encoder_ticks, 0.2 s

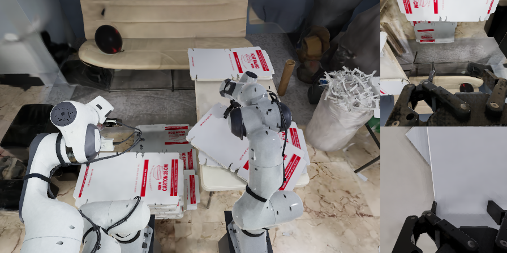R joints 9 41 -14 -96 29 132 -71, 666 -280 37, -2 21 -98, -73 67 16, 88. L joints 1 -64 9 -160 7 127 2, 354 337 406, 50 3 -86, -1 100 2, 88. Camera -181 16 1152, 56 -3 -82, -4 -100 1
2145,2516,1887,952,2375,3545,1236,88,2056,1325,2153,232,2128,3492,2076,88

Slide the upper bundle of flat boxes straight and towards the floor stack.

2156,2503,1897,924,2379,3551,1230,88,2056,1325,2153,232,2128,3492,2076,88
